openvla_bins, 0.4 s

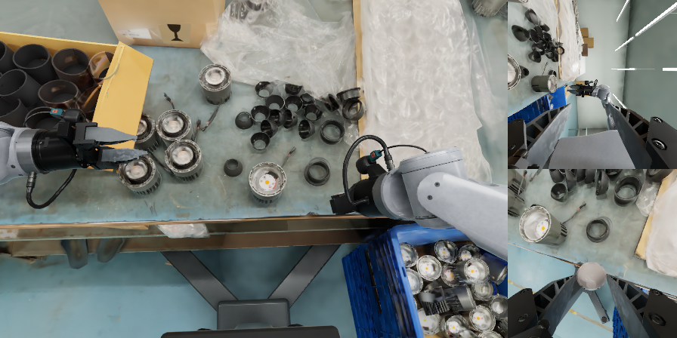R 181 67 710, -26 17 95, 94 -19 29, 44. L -198 -33 593, 100 -3 2, 0 -36 -93, 57. Camera 777, 0 -36 -93

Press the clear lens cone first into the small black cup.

87 113 109 158 88 112 102 128 128 128 128 128 128 174
